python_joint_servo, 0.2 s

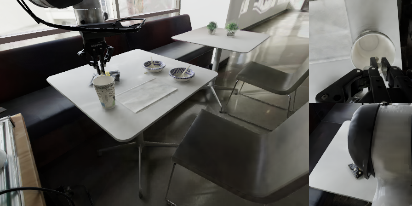R joints 10 -6 0 -147 1 140 -78, 436 76 173, 0 -1 -100, -100 6 0, 14. Camera 222 -534 442, 51 64 -57, 78 -63 -1
arm.servo_j([0.176, -0.107, -0.003, -2.563, 0.017, 2.450, -1.359])
arm.gripper.move(0.014)

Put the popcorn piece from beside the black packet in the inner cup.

arm.servo_j([0.176, -0.071, -0.003, -2.565, 0.023, 2.486, -1.368])
arm.gripper.move(0.000)
